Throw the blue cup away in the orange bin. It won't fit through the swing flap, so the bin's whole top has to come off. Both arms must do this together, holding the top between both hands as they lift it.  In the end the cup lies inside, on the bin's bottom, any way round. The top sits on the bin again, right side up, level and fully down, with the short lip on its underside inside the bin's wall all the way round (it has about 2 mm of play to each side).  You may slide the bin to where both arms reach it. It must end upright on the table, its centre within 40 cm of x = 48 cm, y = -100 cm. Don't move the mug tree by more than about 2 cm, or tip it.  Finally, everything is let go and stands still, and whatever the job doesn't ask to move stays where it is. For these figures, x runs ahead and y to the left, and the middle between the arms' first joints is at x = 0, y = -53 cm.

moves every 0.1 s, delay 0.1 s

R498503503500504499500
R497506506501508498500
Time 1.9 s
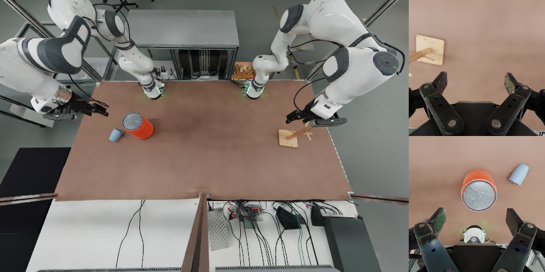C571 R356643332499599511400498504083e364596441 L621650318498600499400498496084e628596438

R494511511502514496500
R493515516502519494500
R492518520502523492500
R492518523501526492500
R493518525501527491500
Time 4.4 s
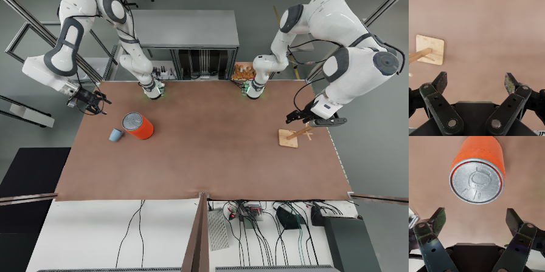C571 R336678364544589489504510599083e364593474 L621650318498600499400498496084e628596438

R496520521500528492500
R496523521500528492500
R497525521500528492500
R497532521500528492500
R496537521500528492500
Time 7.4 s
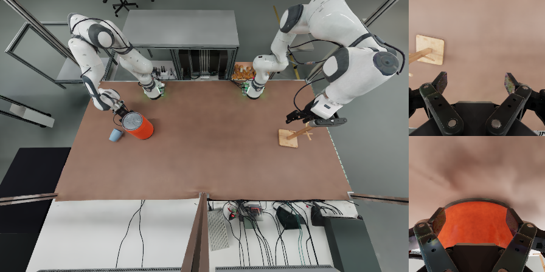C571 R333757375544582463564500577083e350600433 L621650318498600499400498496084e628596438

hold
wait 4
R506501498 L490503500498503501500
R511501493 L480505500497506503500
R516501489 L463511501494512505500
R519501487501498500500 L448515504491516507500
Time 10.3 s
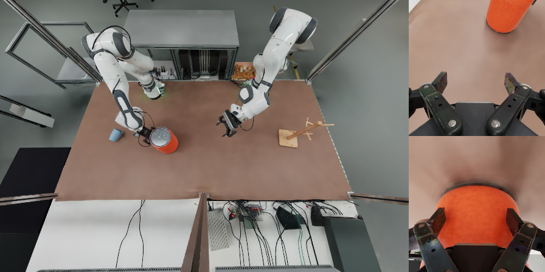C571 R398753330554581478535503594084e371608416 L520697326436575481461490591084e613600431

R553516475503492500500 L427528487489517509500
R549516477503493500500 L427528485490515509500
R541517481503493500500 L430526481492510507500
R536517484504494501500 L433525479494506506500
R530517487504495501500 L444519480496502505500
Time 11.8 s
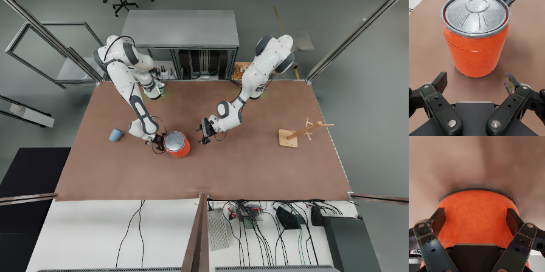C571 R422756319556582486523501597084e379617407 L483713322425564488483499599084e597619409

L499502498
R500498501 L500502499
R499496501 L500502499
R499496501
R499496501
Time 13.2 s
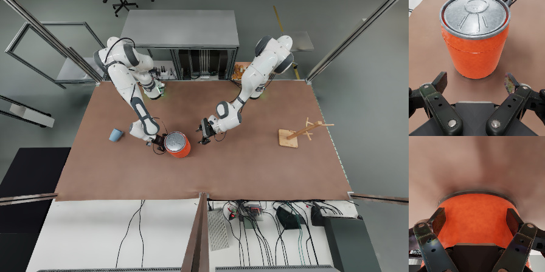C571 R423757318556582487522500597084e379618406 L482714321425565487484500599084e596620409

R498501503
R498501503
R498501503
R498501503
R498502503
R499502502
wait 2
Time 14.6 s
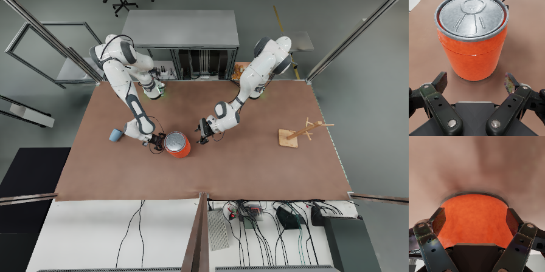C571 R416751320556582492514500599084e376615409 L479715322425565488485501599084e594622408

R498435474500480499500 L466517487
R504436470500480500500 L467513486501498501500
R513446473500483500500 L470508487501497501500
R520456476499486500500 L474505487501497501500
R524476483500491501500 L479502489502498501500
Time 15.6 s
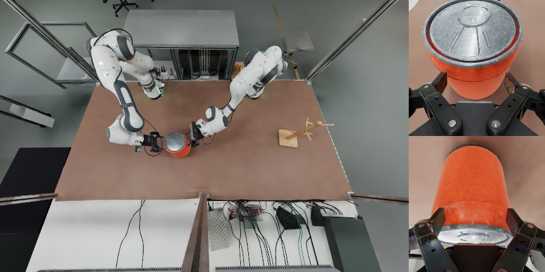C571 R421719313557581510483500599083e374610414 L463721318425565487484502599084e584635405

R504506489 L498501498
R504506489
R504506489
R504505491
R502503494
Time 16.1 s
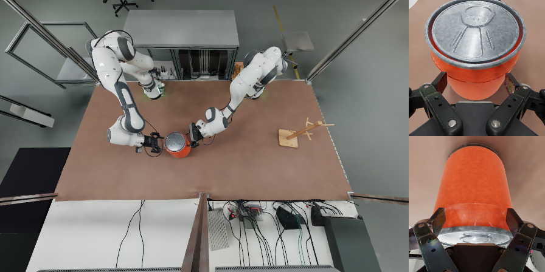C571 R422720312557582510483500599083e374611412 L462721317425565488484499599084e583636404

R500501497
R499499499
R498497501
R499497502
R499498503
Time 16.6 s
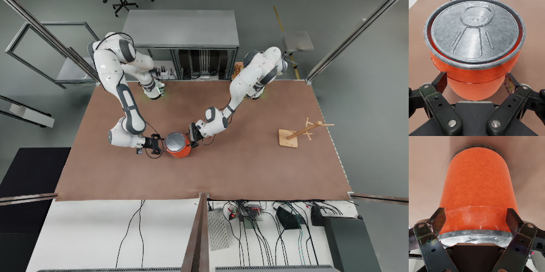C571 R422721310556582509483500599083e375613411 L462721317425565488484499599084e583636404

R500498504
R500498504
R500498504
R500498503
R500498503
R499498503
R499499503
R499500503
R499501503
R499501503
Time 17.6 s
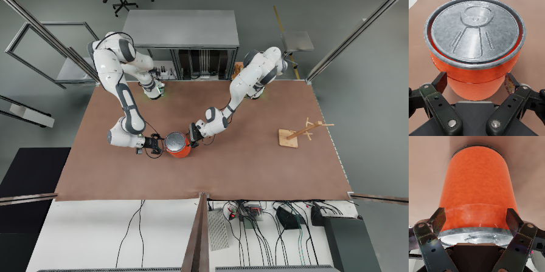C571 R422721310557582510483500599083e375613411 L462721317425565488484499599084e583636404

R499501502
hold
hold
hold
hold
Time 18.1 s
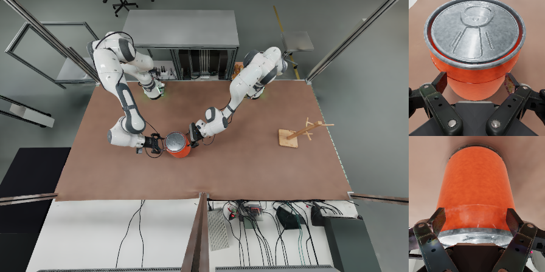C571 R422721311557582510483499599083e375612411 L462721317425565488484499599084e583636404

hold
R503500499 L498500500
R505500500 L496500499
R508500500 L493500499
R511501501 L490500498
R512501501 L488500497
R512501500 L487502496
R509500500 L489503496
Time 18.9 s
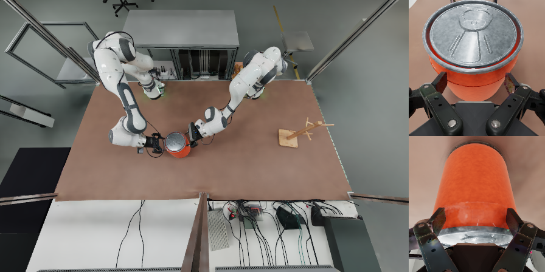C571 R424721311556582510483500598083e375612412 L461720318425565488484499599084e583636404

R507500500 L492504496
R507501500 L493505497
R507501500 L494505498
R507501500 L494504498
R507501500 L494504498
R507501500 L494504499
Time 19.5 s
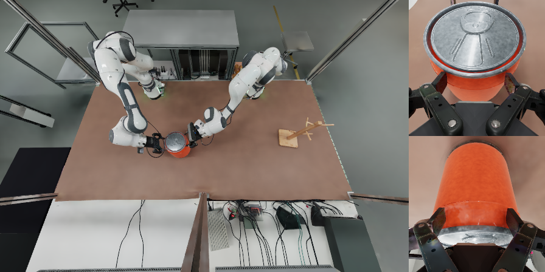C571 R425721311556582510483500598083e376612412 L460720317425565488484499599084e582637404

R507501500 L494503500
R507500500 L494503501
R507500500 L494502501
R507500500 L494502501
R507501500 L494502501
R507500500 L494502501
R507501500 L494502501
R507500500 L494502501
R507500500 L494502501
R507500500 L494502501
R507492501 L494494500
R507483501 L494485499
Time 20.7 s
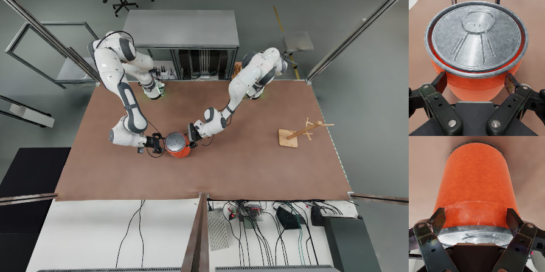C571 R425721311556582510483500599084e376612412 L460720316425565488484499599084e582638404

R506473502 L493475500
R506465504 L493466501
R504463516 L492463514
R503465529 L491462528
R501476544502499498500 L490467543
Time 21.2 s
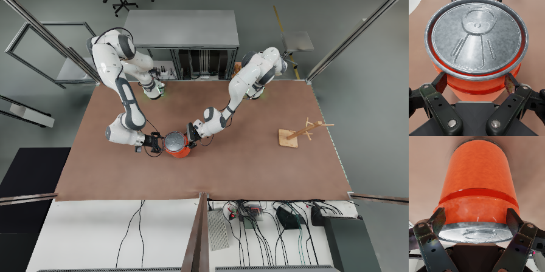C571 R424713311555583507485502599084e375609416 L459716316425566488484500599084e581637405

R501484555503498498500 L491474555
R504490549503498498500 L494480549
R505493550502497497500 L495483551
R506495551501497497500 L495483552499498502500
R508495542500497497500 L497483544499498502500
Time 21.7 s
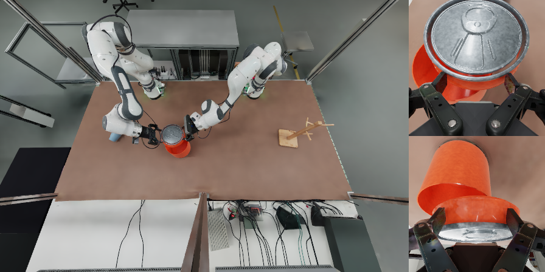C571 R420710325554584509486499599084e372602427 L455713329426566490485499599084e581630410

R508495545500497497500 L498483546498498502500
R508494548500498497500 L498481548498498503500
R510493541500498496500 L499481541498499503500
R509493544499498496500 L499481544498499502500
R509492547499498496500 L499480547497499502500
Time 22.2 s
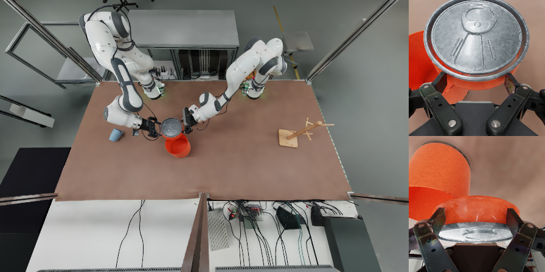C571 R417710339553584509485498599084e370597438 L452714344426566490484498599084e582626415

R510492539499498496500 L500480540497499502500
R510492543499498495500 L500480544497499502500
R510491546499498495500 L500481546497499502500
R512492539499498495500 L501481539497499501500
R511498541499498495500 L501488541
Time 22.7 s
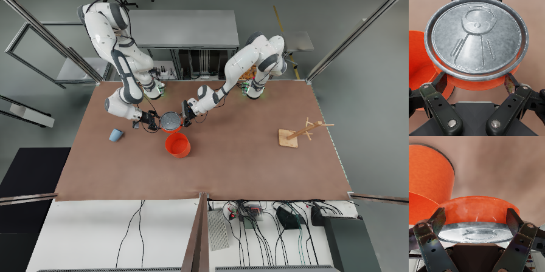C571 R414711353553584510485498599084e368594449 L449713358425565489484498599084e582622418

R511504542499498495500 L501495542
R513503534499498494500 L503495534
R515514526499498494500 L505507525
R516523517499499494500 L506519516
R516520509499499494500 L506519508
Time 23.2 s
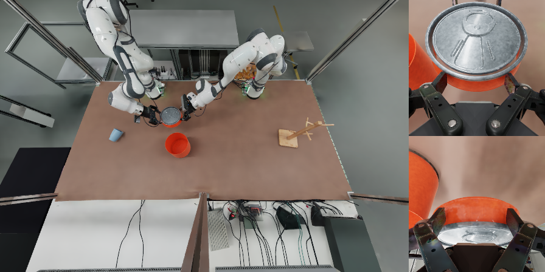C571 R413716365553585510484499599084e366593457 L447716370425565488483498599084e581622419

R515527503500499495500 L505529502
R514533498500498495500 L504534497
R513528495500498495500 L503527495
R512535494500498496500 L502531494
R511539493500498496500 L501534493
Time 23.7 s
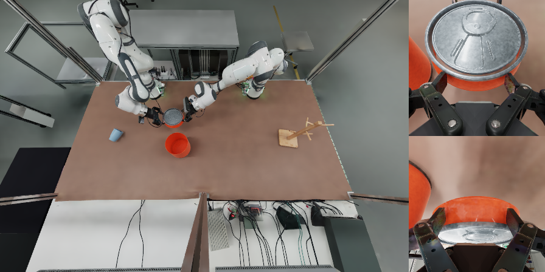C571 R414727369553584509485499599084e368593452 L449729373425565489483498599084e583633407

R511531494500498496500 L501526493
R512535494500498495500 L501528494
R512538493500498495500 L501528495497500501500
R513531492499497495500 L501517496497500501500
R513535492500497496500 L501518497
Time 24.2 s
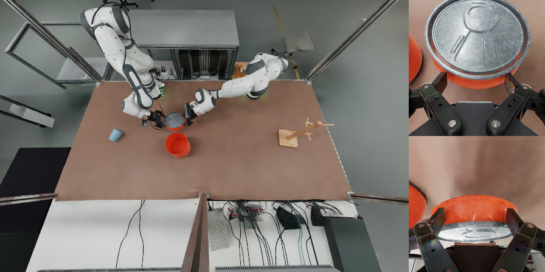C571 R413741369554584509486499599084e371596441 L449746372426566489484498599084e583651396

R513536490499497496500 L501516496
R513528489499498496500 L500507496498499502500
R513528490499498496500 L500505497498499502500
R513525489499498495500 L499502497498499502500e504510495
R513519489499498495500 L499495497498499502500e504503497
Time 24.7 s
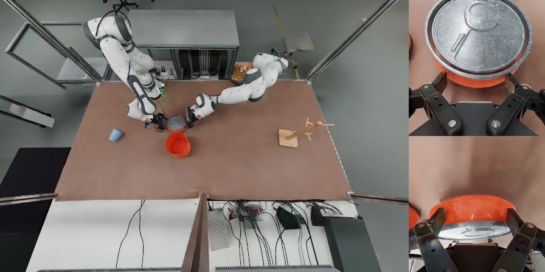C571 R414752370553584510485498599084e374600431 L449758372426566489484498599084e583662393

R512517490499498495500 L499494497498499502500
R513516491499498496500 L499492498497500502500
R513515492499498495500 L500493498497500501500
R513513494499498495500 L501496498e502499499
R514513495499498495500 L502498498
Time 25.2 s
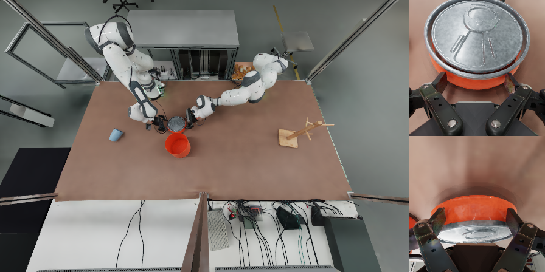C571 R413758368553584509485499599084e376603425 L448761372425565489484498599084e583666392

R514513496499497495500 L503501499
R515512496500497495500 L504503499
R516512497500497494500 L504506500
R517509497500497494500 L504505500
R517507497500497494500 L504503499
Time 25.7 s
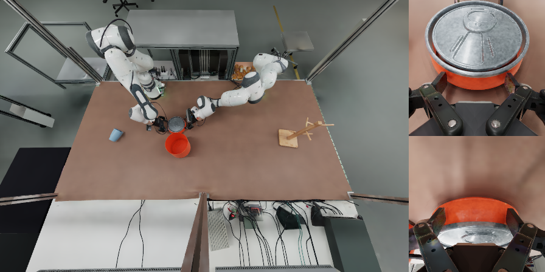C571 R413761368552585509485499599084e377605422 L448763372424564489483497599084e583667392

R500500500500500500500 L500500500500500500500
L500500500
hold
hold
R502499501 L500496501
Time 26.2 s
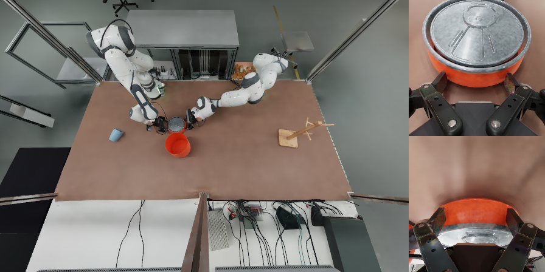C571 R412762367552585508485499599084e377605422 L448764372424565490482495598084e583668392

R502499501 L500495501
R502499501 L500494501
R493498499 L505493502
R484497496 L510491503
R480477496 L514489504
R477457494 L519488507
R477435492 L517488509
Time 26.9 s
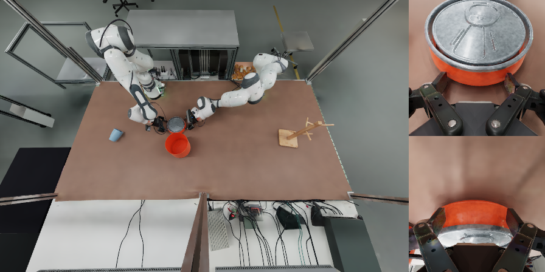C571 R410761368551585510484498599084e376604424 L449764371425565488482496598084e583668392

R479420492 L515488510
R467419492496498500500 L512489510
R454426492495495502500 L510489510
R437449489494491504500 L509489511e510488496
R426470486493488506500 L508489511e509487496
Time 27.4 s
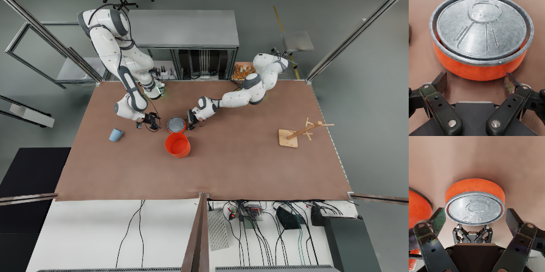C571 R401737365549586511480499598084e369596441 L451764371425565488481497598084e585668391

R420489483493486507500 L509492511
R418500480493484507500 L509495511
R418503476493483508500 L507496511
R417504472493482508500 L504496509
R416505470494481508500 L501498506
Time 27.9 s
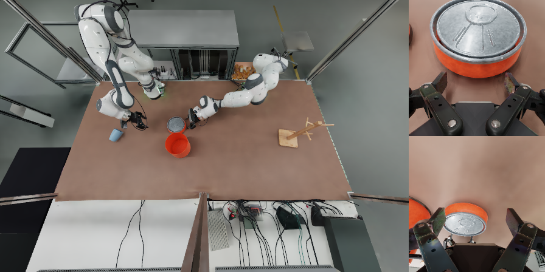C571 R374732362538592511463505593084e363594446 L453762372424564489483496598084e588667389

R416506470494481508500
R414506470494481509500 L500502498
R413506471494481509500 L499504497
R412506472494481509500 L498503498
R411506471494481509500 L496502500
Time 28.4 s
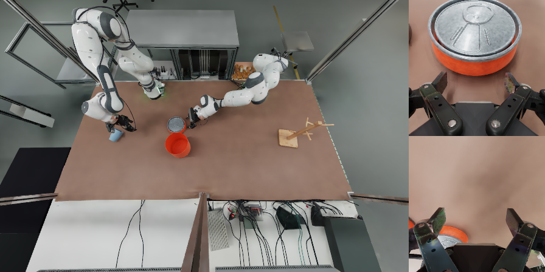C571 R346733356526596510443507582083e360596440 L454761373424565489483496598084e588665389

R409507471494481510500 L495501501
R408507472494481511500 L495500500e495496504
R408508472494481511500 L496500499e495495504
R408508473494481511500 L498500498
R411507474494482510500
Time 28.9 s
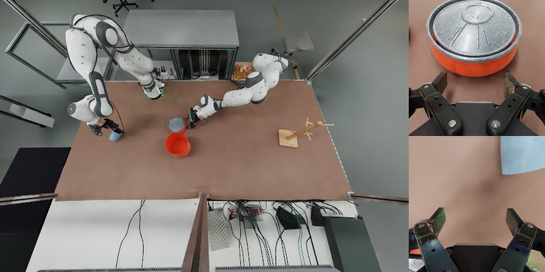C571 R318734349513599506426506567083e356600432 L453762374424564489483497598084e587664390

R414507476495483510500 L499498499
R427506480496486508500
R439505483497488507500
R456503487498491505500
R469502490499494504500
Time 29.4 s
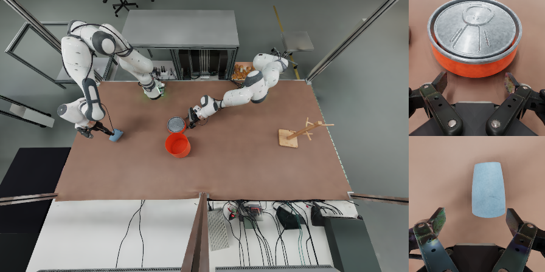C571 R297736344504600501416503554083e352603425 L453761373424565489483497598084e587663390

R477501492500496503500
R479500494500497502500
R480500494500497502500
R480501495500497502500
R482502496
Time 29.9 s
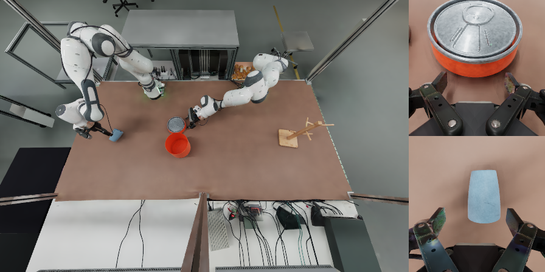C571 R294736342502600500414502551083e351604424 L453761373424565489483497598084e587663390

R487502498
R493502499
hold
R502499500
R503498501
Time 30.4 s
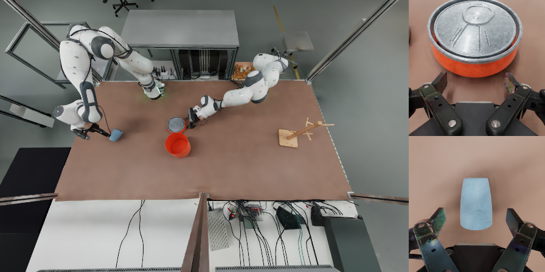C571 R289737341500600500413500550083e349606421 L453761373424565489483497599084e587663390

R503498501
R503498501
R503498501
R503498501
R503498501
R502498501
R502498501
R501498501
R501498501
R501499501
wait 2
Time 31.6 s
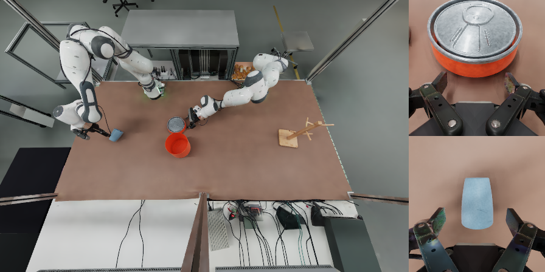C571 R289736341501600500413501549083e349606422 L453761373424565489483497599084e587663390

R501501502
R501501502
R502512502
R504524502
R505535501
R503544498
R501546496
R499545495
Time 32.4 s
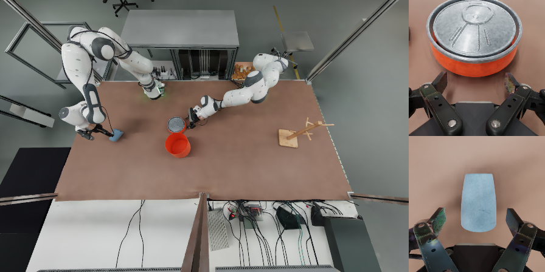C571 R292743343501600502413500549083e349607419 L453762373424565489483497599084e587663390

R498542494
R497539494
R496535493
R496533493
R496524492
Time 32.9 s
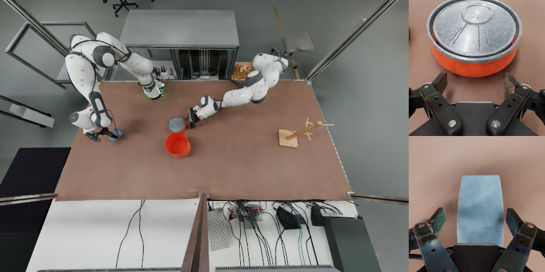C571 R292756344500600503413499549083e347613413 L453762373424565489483497599084e587663390

R495516491
R495510490
R495507490
R495506490497500500466
R496506490497500500466
